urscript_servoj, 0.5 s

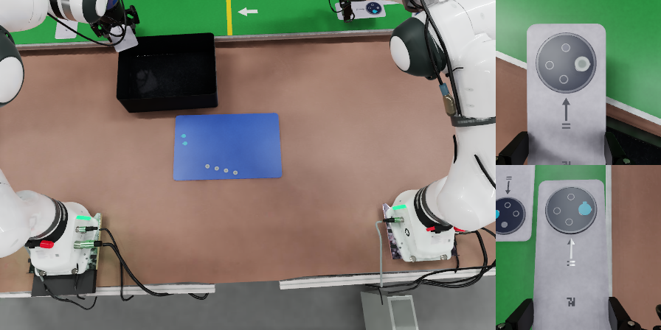R joints 31 45 -19 -81 -6 120 108, 692 -375 104, 1 -33 -94, -100 -7 1, 74. L joints -55 20 38 -121 -9 143 -35, 587 371 137, 13 8 -99, 39 -92 -3, 74. Camera -158 -8 1029, 31 -1 -95, -4 -100 0
servoj([0.5480, 0.7846, -0.3279, -1.4126, -0.1060, 2.1011, 1.8769]) # right
rq_move(46) # right
servoj([-0.9560, 0.3533, 0.6547, -2.1108, -0.1612, 2.5012, -0.6104]) # left
rq_move(46) # left

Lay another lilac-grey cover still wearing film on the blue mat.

servoj([0.5472, 0.7917, -0.3297, -1.4064, -0.1113, 2.1094, 1.8807]) # right
rq_move(84) # right
servoj([-0.7379, 0.4436, 0.5678, -1.9639, -0.2718, 2.4599, -0.2638]) # left
rq_move(84) # left
